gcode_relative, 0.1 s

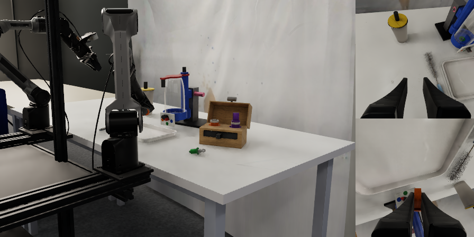R 290 18 92, 58 32 -75, -10 94 33, 10. L 245 278 248, 67 -4 -74, -9 -100 -3, 25. Camera -523 -1103 349, 65 73 -20, 75 -66 0

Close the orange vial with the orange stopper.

T1 G91 G1 X3.8 Y-3.1 Z4.0 A2.9 B1.1 C-2.4 S0.0
T2 G91 G1 X0.0 Y0.0 Z0.0 A0.0 B0.0 C0.0 S26.0
